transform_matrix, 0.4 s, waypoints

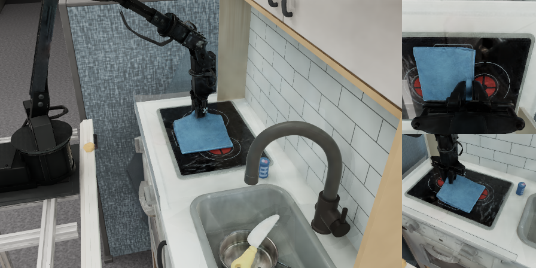R 311 94 112, 3 2 -100, -4 100 1, 9. Camera 146 -660 553, 18 82 -54, 98 -22 0
matrix: -0.999 -0.037 0.027 0.311 -0.036 0.999 0.015 0.094 -0.027 0.014 -1.000 0.112; gripper: 0.009

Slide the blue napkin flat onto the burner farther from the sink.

matrix: -0.997 -0.072 0.012 0.330 -0.072 0.997 0.004 0.164 -0.012 0.003 -1.000 0.087; gripper: 0.000
